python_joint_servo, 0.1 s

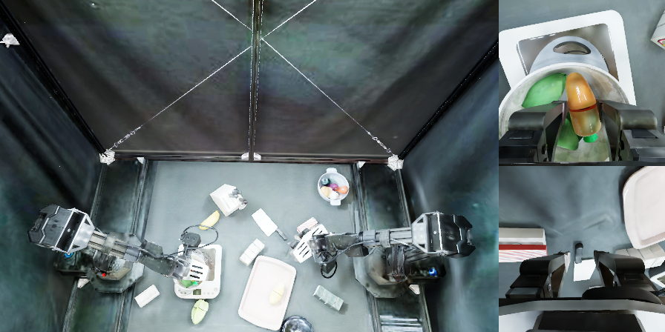R joints -8 -8 54 -26 20 -117, 79 -156 56, 21 39 -89, -69 71 15, 30. L joints -12 -6 48 16 37 -102, -34 181 52, 12 -23 -96, -24 -95 20, 32. Camera -228 13 1254, 45 -1 -89, 2 -100 1
right.servo_j([-0.145, -0.144, 0.944, -0.448, 0.355, -2.047])
right.gripper.move(0.030)
left.servo_j([-0.210, -0.101, 0.845, 0.271, 0.645, -1.772])
left.gripper.move(0.032)

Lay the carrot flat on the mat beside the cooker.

left.servo_j([-0.210, -0.100, 0.845, 0.272, 0.645, -1.774])
left.gripper.move(0.027)
